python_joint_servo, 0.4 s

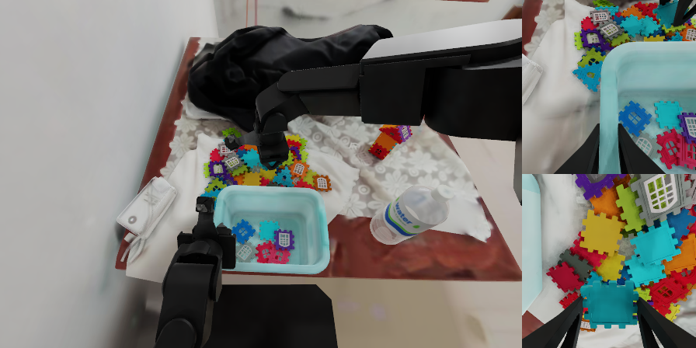R joints -71 7 108 -61 -62 38 57, 555 -4 96, -3 -1 -100, 98 20 -4, 52. L joints -28 -3 -24 122 -11 19 -51, 362 114 120, 70 -3 -71, -4 -100 0, 16. Torso joints 0. Base. Camera 216 25 609, 50 -1 -87, 0 -100 1
right.servo_j([-1.239, 0.131, 1.891, -1.072, -1.082, 0.665, 1.001])
right.gripper.move(0.052)
left.servo_j([-0.480, -0.048, -0.416, 2.125, -0.184, 0.334, -0.887])
left.gripper.move(0.016)
torso.move(0.000)
base.move(0.000, 0.000, 0.000)

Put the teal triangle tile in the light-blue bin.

right.servo_j([-1.239, 0.139, 1.875, -1.077, -1.081, 0.665, 1.005])
right.gripper.move(0.048)
left.gripper.move(0.011)
